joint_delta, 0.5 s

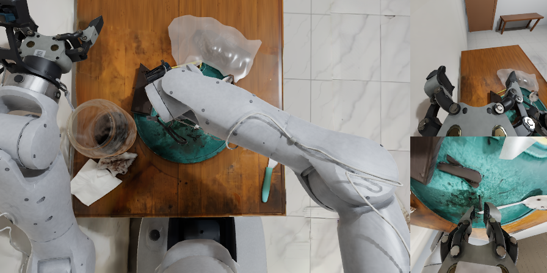R joints -11 -89 -3 -63 -10 34 78, 413 45 38, -1 0 -100, 51 -86 -1, 19. L joints 71 -81 -92 -118 76 -4 -53, 559 250 300, 96 -13 -26, -13 -99 -1, 121. Camera 310 -1 753, 5 0 -100, 0 -100 0

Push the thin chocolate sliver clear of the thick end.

R503493466515531485467499
